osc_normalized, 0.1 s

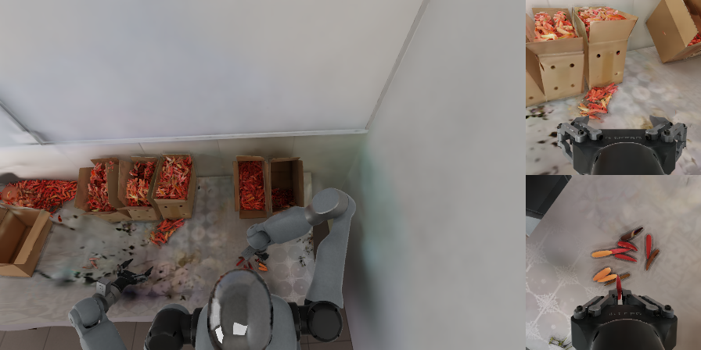R 325 -54 89, 2 0 -100, 77 64 2, 8. L 302 467 192, 76 -31 -57, -38 -93 0, 102. Camera -84 -37 1446, 55 -4 -83, -6 -100 1

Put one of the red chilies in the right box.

[0.003, -0.006, 0.007, 0.002, 0.000, -0.005, 0.91, 0.000, 0.000, 0.000, 0.000, 0.000, 0.000, -1.00]
